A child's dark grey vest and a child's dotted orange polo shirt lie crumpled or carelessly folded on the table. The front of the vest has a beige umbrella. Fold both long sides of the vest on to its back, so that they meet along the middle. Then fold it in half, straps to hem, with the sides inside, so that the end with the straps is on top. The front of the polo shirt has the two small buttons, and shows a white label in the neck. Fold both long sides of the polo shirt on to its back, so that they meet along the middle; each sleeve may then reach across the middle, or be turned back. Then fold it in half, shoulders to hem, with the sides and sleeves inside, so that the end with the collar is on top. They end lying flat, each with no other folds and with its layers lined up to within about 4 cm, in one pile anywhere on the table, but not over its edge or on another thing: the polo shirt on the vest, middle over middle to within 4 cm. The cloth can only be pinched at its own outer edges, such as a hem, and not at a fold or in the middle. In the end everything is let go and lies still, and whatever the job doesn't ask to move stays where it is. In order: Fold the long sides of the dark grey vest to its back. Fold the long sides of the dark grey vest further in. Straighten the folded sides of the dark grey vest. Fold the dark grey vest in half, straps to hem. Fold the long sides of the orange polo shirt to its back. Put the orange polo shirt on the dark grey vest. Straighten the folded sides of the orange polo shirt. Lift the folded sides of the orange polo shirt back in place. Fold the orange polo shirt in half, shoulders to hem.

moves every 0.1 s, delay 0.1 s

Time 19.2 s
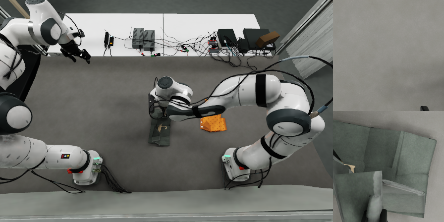C566 R505714342500600500492500600013e609601301 L374669410499600503599502487088e373591287

R464569518499495500490
R464570510500495500490
R469565503501496500490
R473558498502497500490
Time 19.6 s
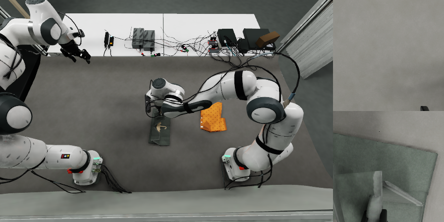C566 R497731347500600498487502599012e600612313 L374669410499600503599502487088e373591287

R478547497
R482538497
R487528499
R490522501
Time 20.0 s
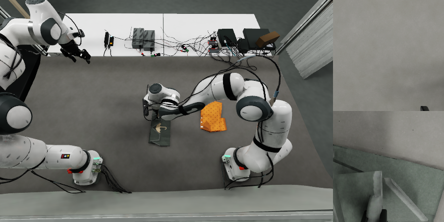C566 R493739346500600497485503599012e596617316 L374669410499600503599502487088e373591287

R492519502
R493519502
R494519501
R494519500
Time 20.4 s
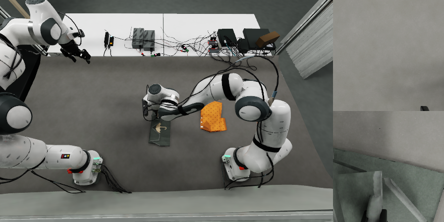C566 R492741347500600499486501599012e594619317 L374669410499600503599502487088e373591287

R495514500
R496508501
R498501502
R500497502
